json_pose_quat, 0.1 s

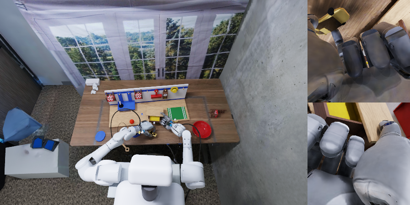R 569 -72 83, 64 77 0, 3 -2 100, 37, tips -58 -135 244, -55 -180 244, -21 -128 155, -1 -126 152, 16 -134 143. L 405 -1 49, -9 -19 -98, 91 -42 -1, 26, tips -71 155 216, -71 191 216, -33 154 119, -11 157 116, 4 170 108. Camera -157 -15 1381, 55 0 -83, 1 -100 0
{"right": {"position": [0.569, -0.072, 0.083], "rotation": [0.229, 0.251, 0.662, 0.669], "gripper": 0.037, "thumb": [-0.058, -0.135, 0.244], "index": [-0.055, -0.180, 0.244], "middle": [-0.021, -0.128, 0.155], "ring": [-0.001, -0.126, 0.152], "little": [0.016, -0.134, 0.143]}, "left": {"position": [0.405, -0.001, 0.049], "rotation": [0.054, 0.837, 0.537, -0.091], "gripper": 0.026, "thumb": [-0.071, 0.155, 0.216], "index": [-0.071, 0.191, 0.216], "middle": [-0.033, 0.154, 0.119], "ring": [-0.011, 0.157, 0.116], "little": [0.004, 0.170, 0.108]}}

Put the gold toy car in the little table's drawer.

{"right": {"position": [0.570, -0.073, 0.083], "rotation": [0.228, 0.250, 0.661, 0.669], "gripper": 0.000, "thumb": [-0.058, -0.134, 0.244]}, "left": {"position": [0.404, 0.000, 0.047], "rotation": [0.054, 0.837, 0.537, -0.090], "gripper": 0.000}}
